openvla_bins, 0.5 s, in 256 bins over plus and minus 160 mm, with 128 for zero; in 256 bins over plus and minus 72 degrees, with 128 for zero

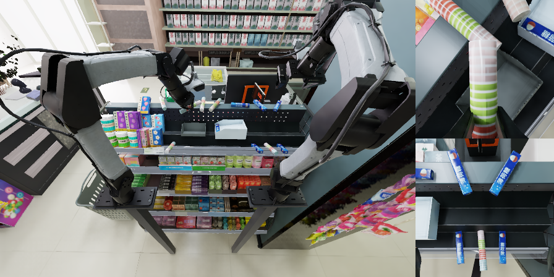R 305 -194 549, -1 28 96, 100 0 1, 98. L -79 -141 660, 31 38 87, 62 62 -49, 17. Camera 559, 1 -71 -71

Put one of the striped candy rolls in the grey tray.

128 128 128 128 128 128 255 134 169 164 136 167 165 0
